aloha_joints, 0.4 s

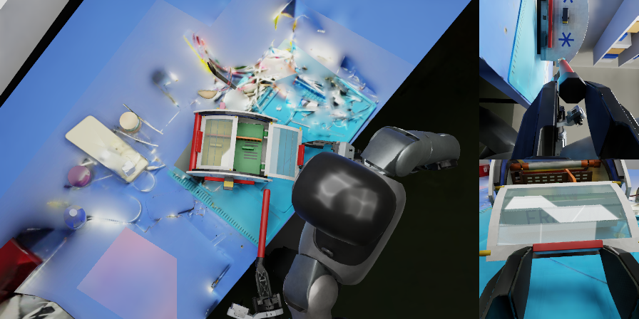R joints 20 -31 40 20 6 -66 -11, 120 -115 37, 91 41 -8, 41 -91 -6, 50. L joints 39 49 -6 3 -90 27 -72, 70 161 60, 69 -72 -1, 1 0 100, 20. Camera 130 154 1206, 10 -15 -98, -84 -55 0
[0.689, 0.857, -0.101, 0.052, -1.573, 0.469, -1.258, 0.24, 0.352, -0.544, 0.705, 0.349, 0.108, -1.144, -0.196, 0.61]

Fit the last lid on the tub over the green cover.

[0.689, 0.857, -0.101, 0.052, -1.573, 0.469, -1.258, 0.00, 0.362, -0.568, 0.698, 0.256, 0.098, -1.069, -0.213, 0.08]
